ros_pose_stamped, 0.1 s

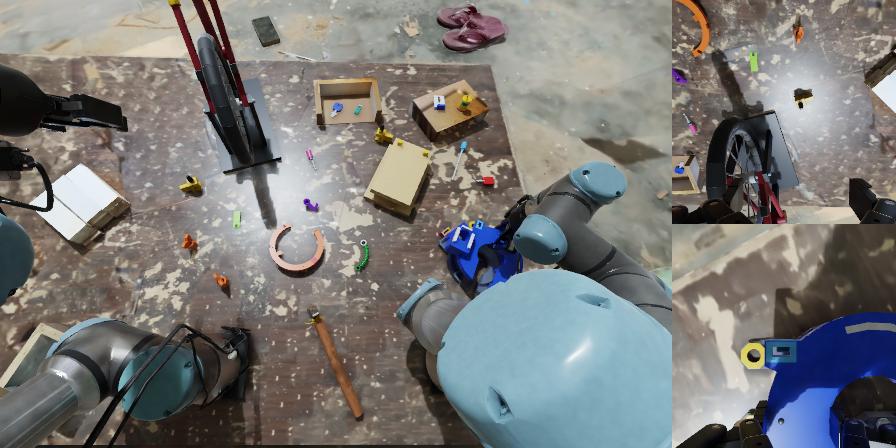R 308 -441 76, 0 0 -100, -88 48 0, 51. L 381 373 427, 48 3 -88, -3 100 1, 87. Camera 82 12 780, 36 -3 -93, -1 -100 2
right_pose: {position: {x: 0.3077, y: -0.4409, z: 0.0764}, orientation: {x: 0.512, y: -0.859, z: 0.001, w: 0.001}}
right_gripper: {position: 0.0509}
left_pose: {position: {x: 0.3806, y: 0.3732, z: 0.4270}, orientation: {x: -0.015, y: 0.968, z: 0.010, w: 0.249}}
left_gripper: {position: 0.0870}

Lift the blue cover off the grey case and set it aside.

right_pose: {position: {x: 0.3040, y: -0.4261, z: 0.0908}, orientation: {x: 0.526, y: -0.851, z: 0.001, w: 0.001}}
right_gripper: {position: 0.0109}
left_gripper: {position: 0.0876}
